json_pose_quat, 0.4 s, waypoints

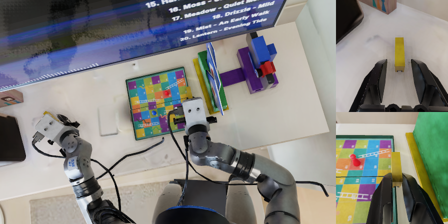R 339 30 32, 85 19 -49, 22 -98 0, 12. L 280 430 14, 52 69 -50, 79 -61 -1, 32. Camera 156 -6 850, 18 12 -98, 3 -99 -12
{"right": {"position": [0.339, 0.030, 0.032], "rotation": [0.056, -0.858, -0.094, -0.502], "gripper": 0.012}, "left": {"position": [0.280, 0.430, 0.014], "rotation": [0.225, -0.780, -0.379, -0.444], "gripper": 0.032}}

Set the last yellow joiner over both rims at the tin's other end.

{"right": {"gripper": 0.000}, "left": {"position": [0.284, 0.433, 0.015], "rotation": [0.225, -0.776, -0.379, -0.450], "gripper": 0.000}}
